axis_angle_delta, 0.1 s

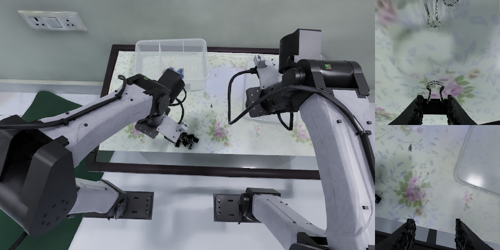R 260 -188 195, 33 10 -94, 19 -98 -3, 37. L 244 111 68, 13 21 -97, -91 41 -3, 23. Camera 6 -13 662, 38 1 -93, 3 -100 0

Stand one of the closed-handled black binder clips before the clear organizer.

right position: 0.5 1.8 -3.0; rotation: -0.21 -0.53 0.82 3.6; gripper: 3.6
left position: 0.4 0.4 -0.9; rotation: -0.48 0.40 0.78 9.5; gripper: 1.7
